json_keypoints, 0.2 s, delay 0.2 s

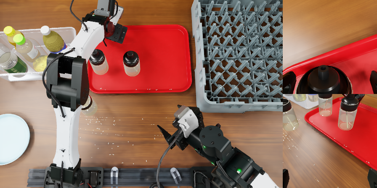R 179 -76 150, 65 62 -43, 69 -72 0, 90. L 576 141 29, 48 -3 -88, -32 -94 -14, 88. Camera 18 5 889, 31 1 -95, -1 -100 -2
{"right": {"points": [101.0, -150.8, 201.7, 140.5, -36.1, 149.4, 217.2, -115.6, 149.8]}, "left": {"points": [518.9, 144.1, 134.3, 558.8, 90.2, 21.2, 593.4, 191.0, 36.7]}}

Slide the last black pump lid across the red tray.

{"right": {"points": [101.0, -150.7, 201.8, 140.4, -35.9, 149.4, 217.4, -115.7, 149.7]}, "left": {"points": [518.9, 145.1, 136.4, 565.5, 111.1, 26.1, 586.5, 172.5, 35.6]}}
